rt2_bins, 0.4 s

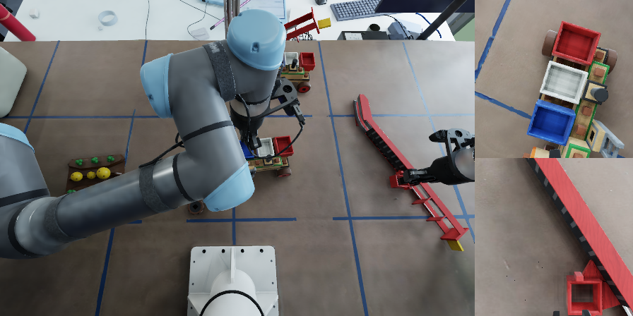R 304 -562 84, 1 1 -100, -7 -100 -1, 25. L 409 -38 199, 0 0 -100, -94 -35 0, 1. Camera 184 -5 699, 32 -2 -95, -3 -100 1

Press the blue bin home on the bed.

0 128 128 128 128 128 128 184 128 128 93 128 128 136 255
